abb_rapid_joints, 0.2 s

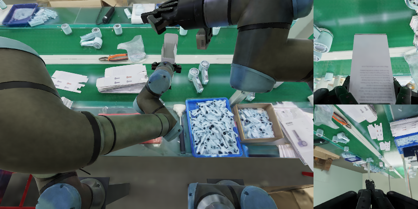R joints 88 -107 111 -139 -35 -39, 457 31 525, 43 81 -40, -88 47 0, 0. L joints 36 -66 117 -187 -56 -29, 612 -50 181, 80 -14 -58, 16 99 -1, 68. Camera 72 -5 767, 46 2 -89, 1 -100 -1
T_ROB_R: MoveAbsJ [87.9,-107.1,110.7,-139.2,-35.3,-38.7], vmax, fine, tool0;
T_ROB_R: g_MoveTo 0.4;
T_ROB_L: MoveAbsJ [36.0,-65.5,116.5,-187.0,-55.9,-29.0], vmax, fine, tool0;
T_ROB_L: g_MoveTo 68.0;

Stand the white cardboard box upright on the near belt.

T_ROB_R: g_MoveTo 0.0;
T_ROB_L: MoveAbsJ [35.7,-64.0,115.9,-187.8,-55.6,-28.8], vmax, fine, tool0;
T_ROB_L: g_MoveTo 27.5;
